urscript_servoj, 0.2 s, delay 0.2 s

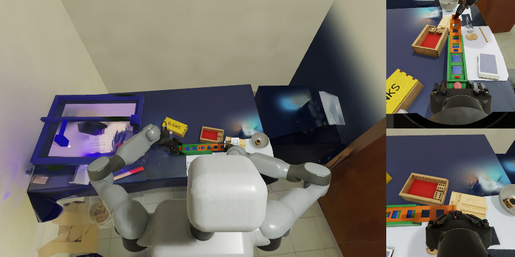R joints -4 37 -60 105 108 -14 57, 531 -198 62, 56 -2 -83, 2 -100 4, 6. L joints 2 -51 53 -67 -26 10 51, 520 88 30, 3 -61 -79, -100 -5 0, 54. Camera -87 24 1347, 50 0 -86, -1 -100 -1
servoj([-0.0641, 0.6493, -1.0501, 1.8410, 1.8886, -0.2399, 0.9985]) # right
rq_move(237) # right
servoj([0.0431, -0.8931, 0.9273, -1.1712, -0.4541, 0.1747, 0.8941]) # left
rq_move(101) # left

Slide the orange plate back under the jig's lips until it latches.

servoj([-0.0692, 0.8008, -1.0462, 1.8241, 1.9114, -0.2015, 1.1069]) # right
rq_move(255) # right
servoj([0.0456, -0.8988, 0.9289, -1.1687, -0.4519, 0.1733, 0.8971]) # left
rq_move(218) # left
